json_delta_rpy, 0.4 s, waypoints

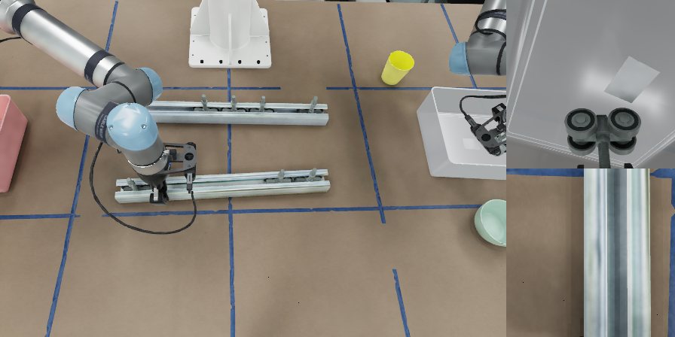R 538 -175 24, 0 0 -100, 100 3 0, 54. L 421 770 74, -22 55 -81, -93 -37 0, 39. Camera 853 -6 814, -42 7 -91, 5 100 5

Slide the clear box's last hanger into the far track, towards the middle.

{"right": {"position": {"x": -0.1, "y": 0.1, "z": 0.0}, "rotation": {"roll": -0.1, "pitch": 0.0, "yaw": 0.0}, "grip": 0.16}, "left": {"position": {"x": -1.5, "y": 1.1, "z": 0.6}, "rotation": {"roll": 0.0, "pitch": 0.1, "yaw": 0.2}, "grip": 0.00}}
